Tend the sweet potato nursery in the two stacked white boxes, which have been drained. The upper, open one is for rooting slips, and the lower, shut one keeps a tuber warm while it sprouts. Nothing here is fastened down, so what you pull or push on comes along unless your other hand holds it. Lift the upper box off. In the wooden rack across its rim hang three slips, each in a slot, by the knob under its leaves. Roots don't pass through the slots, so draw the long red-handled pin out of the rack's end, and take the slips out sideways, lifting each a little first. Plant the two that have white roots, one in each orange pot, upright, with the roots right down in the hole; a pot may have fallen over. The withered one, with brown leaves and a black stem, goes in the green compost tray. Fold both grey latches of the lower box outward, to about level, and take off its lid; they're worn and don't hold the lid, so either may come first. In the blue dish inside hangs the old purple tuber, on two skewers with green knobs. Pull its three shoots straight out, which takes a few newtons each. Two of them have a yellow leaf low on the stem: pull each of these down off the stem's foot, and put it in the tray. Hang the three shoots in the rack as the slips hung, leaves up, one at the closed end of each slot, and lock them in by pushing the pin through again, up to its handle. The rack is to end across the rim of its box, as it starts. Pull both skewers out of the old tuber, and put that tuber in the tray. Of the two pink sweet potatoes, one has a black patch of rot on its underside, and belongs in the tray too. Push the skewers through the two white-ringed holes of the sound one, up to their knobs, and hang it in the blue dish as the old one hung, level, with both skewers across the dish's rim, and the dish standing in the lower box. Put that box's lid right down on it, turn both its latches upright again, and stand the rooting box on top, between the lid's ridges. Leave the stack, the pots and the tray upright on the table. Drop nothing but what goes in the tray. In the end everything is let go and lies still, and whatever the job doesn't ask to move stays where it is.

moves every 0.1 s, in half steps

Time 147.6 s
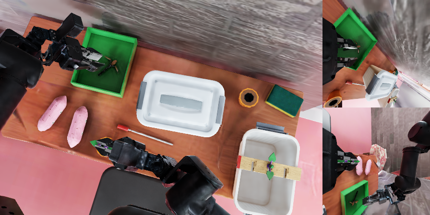C580 R458724262416547528532500595006e563690186 L456738327569572501528474408030e400670249

R488526502
R498528501
R499528498e509498512
R499516498e511498511
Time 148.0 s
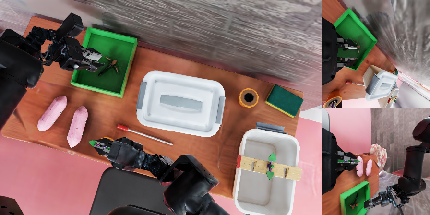C580 R457729262416547528532500595006e562690188 L456738327569572501528474408030e400670249

R504508500
hold
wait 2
R501516497
R502532499
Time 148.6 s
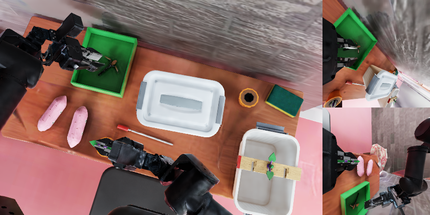C580 R457730263416547528532500595006e563689188 L456738327569572501528474408030e400670249

R502542499
R499540498
R497522499
R497508499e503498507
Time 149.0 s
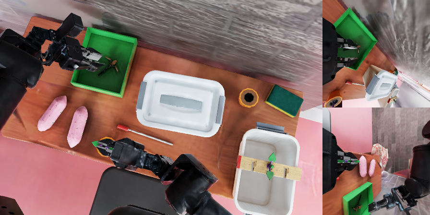C580 R457737263416547528532500595006e562690189 L456738327569572501528474408030e400670249

R499506498
R504506499
R504506499
R504506499
R504506499
R504504499
R504504499
R502504499
R502504499
R502504499
R504504499
R504504499
R502504499
R502504499
R502504499
R502504499
R502504499
R502504499500500500517
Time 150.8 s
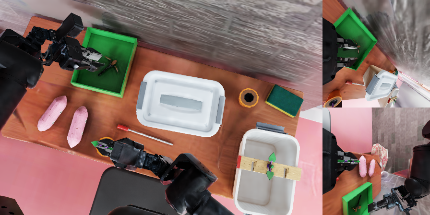C580 R457737263416547528532500595007e562689190 L456738327569572501528474408030e400670249

R502504499500500500517
R501502497500500500514
R496492500
R496492500
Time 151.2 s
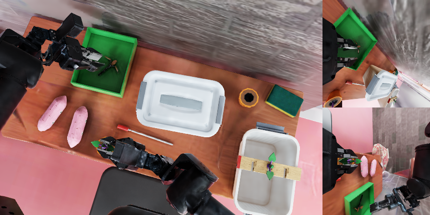C580 R458738262417548528532500595021e563689190 L456738327569572501528474408030e400670249

R496492500
R496492500
R501472497
R507454497
R540446493498508501500
R570446488496518500500
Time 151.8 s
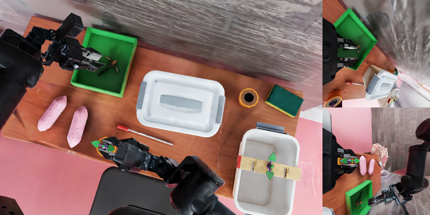C580 R463730262418548531536501593022e568688185 L456738327569572501528474408030e400670249

R604464482494530496500
R620476478492536496500
R628484476492538496500
R628484476492538496500
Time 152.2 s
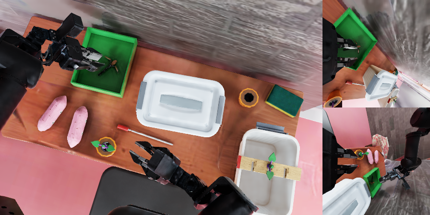C580 R487725259430552549558503581022e579683169 L456738327569572501528474408030e400670249

R629484473492540496500
R629484473494540496500
R628486471492540496500
R629486473492540496500e512442406
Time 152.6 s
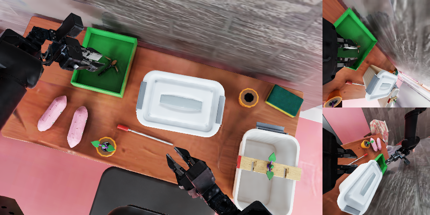C580 R510722256445555563577504564022e586674153 L456738327569572501528474408030e400670249

R629484475494542496500e502440409
R627484474492542496500
R628486471492542496500
R629484475494542496500
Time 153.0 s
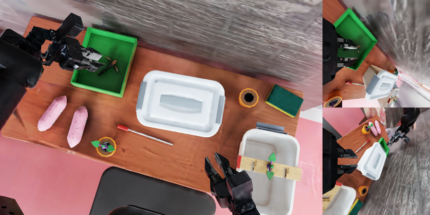C580 R539718251470560575594503535022e585662135 L456738327569572501528474408030e400670249

R629486473494544496500
R629486475494548496500
R629486475494554496500e421486449
R630486477494560496500e406506461
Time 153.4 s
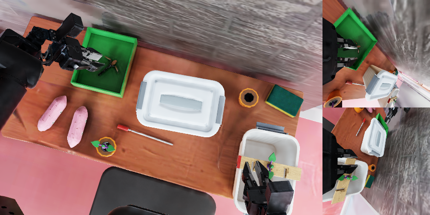C580 R565715247500564577600501500022e576656125 L456738327569572501528474408030e400670249

R601488484497550499500
R571490490499536498500
R535494496500518500500
R511492502
